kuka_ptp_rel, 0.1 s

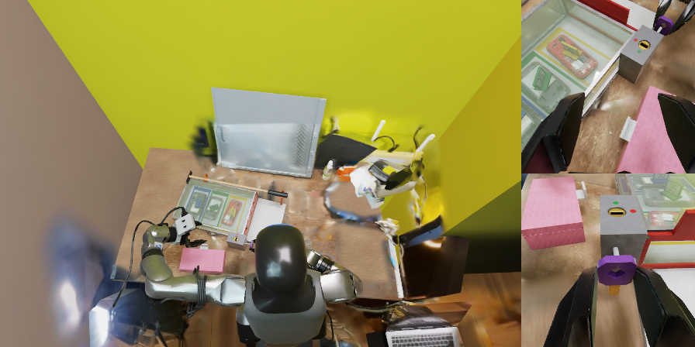R joints -21 -23 48 -17 17 22 17, 193 84 61, 27 89 -38, 95 -30 -2, 26. L joints -25 104 -51 18 -69 -28 -68, 221 258 137, 25 -73 -64, -95 -32 0, 60. Camera -143 41 1156, 50 1 -87, -3 -100 -2

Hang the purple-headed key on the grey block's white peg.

R: PTP_REL {A1 -0.34, A2 0.60, A3 0.19, A4 0.62, A5 -0.14, A6 0.00, A7 -0.18}
R: GRIP(0.0)
L: GRIP(59.8)
